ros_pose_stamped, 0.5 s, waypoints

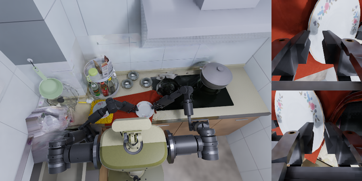R 418 -204 38, 0 57 -82, 0 -82 -57, 17. L 405 -34 43, 12 -56 -82, 17 -80 57, 19. Camera -171 -4 1278, 54 -3 -84, -7 -100 -1
right_pose: {position: {x: 0.4183, y: -0.2040, z: 0.0380}, orientation: {x: -0.954, y: 0.003, z: -0.002, w: 0.301}}
right_gripper: {position: 0.0169}
left_pose: {position: {x: 0.4048, y: -0.0342, z: 0.0426}, orientation: {x: 0.949, y: 0.099, z: 0.033, w: 0.297}}
left_gripper: {position: 0.0189}

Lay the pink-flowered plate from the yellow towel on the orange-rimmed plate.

right_pose: {position: {x: 0.4193, y: -0.2011, z: 0.0772}, orientation: {x: -0.952, y: 0.007, z: -0.006, w: 0.305}}
right_gripper: {position: 0.0198}
left_pose: {position: {x: 0.4087, y: 0.0119, z: 0.0820}, orientation: {x: 0.951, y: 0.080, z: 0.024, w: 0.298}}
left_gripper: {position: 0.0203}
